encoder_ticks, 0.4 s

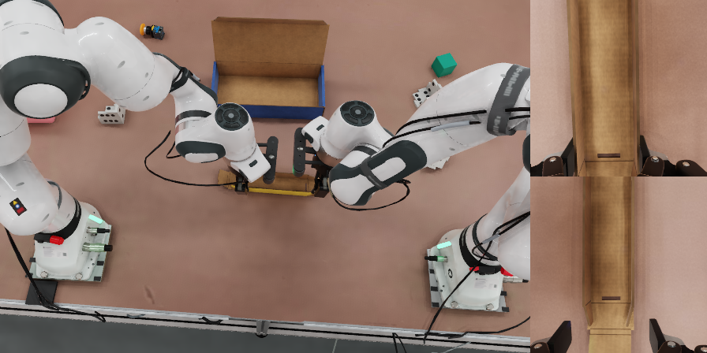R joints 67 7 0 -153 18 166 -40, 176 -120 55, -1 13 -99, 100 2 0, 75. L joints -47 21 -19 -142 19 163 9, 174 74 20, 0 -7 -100, -100 3 0, 56. Camera -302 3 1166, 39 1 -92, 7 -100 2
2815,2133,2047,308,2251,3941,1594,75,1512,2283,1827,433,2261,3906,2154,56

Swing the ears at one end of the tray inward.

2813,2130,2051,303,2236,3948,1621,75,1512,2283,1827,433,2261,3906,2154,56
